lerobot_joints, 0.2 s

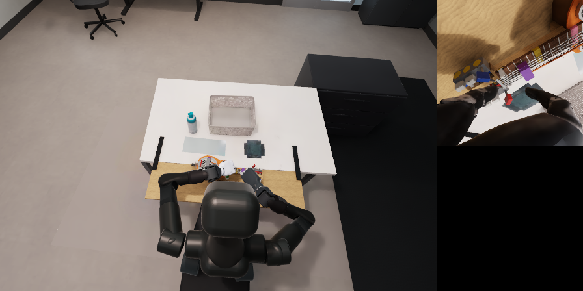R joints -37 -42 44 -38 -74 6 50, 406 -115 141, 45 0 -89, 54 80 27, 30, tips -16 93 168, -16 147 178, -33 104 137, -39 104 115, -53 104 115. L joints -63 25 -58 -17 49 4 -58, 420 7 134, -2 17 -99, 35 -92 -17, 13, tips 42 112 146, 41 156 144, 50 116 106, 63 116 91, 86 113 82. Camera -88 29 1286, 52 3 -86, 8 -100 2
{"right_j1.pos": -37.2, "right_j2.pos": -42.3, "right_j3.pos": 43.8, "right_j4.pos": -38.1, "right_j5.pos": -74.4, "right_j6.pos": 5.8, "right_j7.pos": 49.6, "right_grip.pos": 46, "right_thumb_x.pos": -15.8, "right_thumb_y.pos": 93.2, "right_thumb_z.pos": 167.6, "right_index_x.pos": -15.9, "right_index_y.pos": 146.9, "right_index_z.pos": 177.8, "right_middle_x.pos": -33.4, "right_middle_y.pos": 104.4, "right_middle_z.pos": 136.7, "right_ring_x.pos": -38.9, "right_ring_y.pos": 104.2, "right_ring_z.pos": 115.3, "right_little_x.pos": -53.5, "right_little_y.pos": 103.9, "right_little_z.pos": 114.7, "left_j1.pos": -62.8, "left_j2.pos": 25.3, "left_j3.pos": -58.2, "left_j4.pos": -16.9, "left_j5.pos": 48.7, "left_j6.pos": 3.6, "left_j7.pos": -57.6, "left_grip.pos": 21, "left_thumb_x.pos": 41.5, "left_thumb_y.pos": 112.1, "left_thumb_z.pos": 146.2, "left_index_x.pos": 40.6, "left_index_y.pos": 155.8, "left_index_z.pos": 144.1, "left_middle_x.pos": 49.9, "left_middle_y.pos": 116.3, "left_middle_z.pos": 106.3, "left_ring_x.pos": 62.6, "left_ring_y.pos": 115.7, "left_ring_z.pos": 91.1, "left_little_x.pos": 85.6, "left_little_y.pos": 113.3, "left_little_z.pos": 82.0}

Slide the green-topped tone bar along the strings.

{"right_j1.pos": -35.7, "right_j2.pos": -44.2, "right_j3.pos": 45.7, "right_j4.pos": -38.8, "right_j5.pos": -78.3, "right_j6.pos": 2.4, "right_j7.pos": 40.7, "right_grip.pos": 55, "right_thumb_x.pos": -15.8, "right_thumb_y.pos": 93.6, "right_thumb_z.pos": 167.5, "right_index_x.pos": -15.8, "right_index_y.pos": 146.2, "right_index_z.pos": 177.7, "right_middle_x.pos": -33.4, "right_middle_y.pos": 104.4, "right_middle_z.pos": 136.7, "right_ring_x.pos": -38.9, "right_ring_y.pos": 104.2, "right_ring_z.pos": 115.3, "right_little_x.pos": -53.5, "right_little_y.pos": 103.9, "right_little_z.pos": 114.7, "left_j1.pos": -62.8, "left_j2.pos": 25.3, "left_j3.pos": -58.2, "left_j4.pos": -16.9, "left_j5.pos": 48.7, "left_j6.pos": 3.6, "left_j7.pos": -57.6, "left_grip.pos": 0, "left_thumb_x.pos": 41.5, "left_thumb_y.pos": 111.9, "left_thumb_z.pos": 146.3, "left_index_x.pos": 40.6, "left_index_y.pos": 155.8, "left_index_z.pos": 144.1, "left_middle_x.pos": 49.9, "left_middle_y.pos": 116.3, "left_middle_z.pos": 106.3, "left_ring_x.pos": 62.6, "left_ring_y.pos": 115.7, "left_ring_z.pos": 91.1, "left_little_x.pos": 85.6, "left_little_y.pos": 113.3, "left_little_z.pos": 82.0}
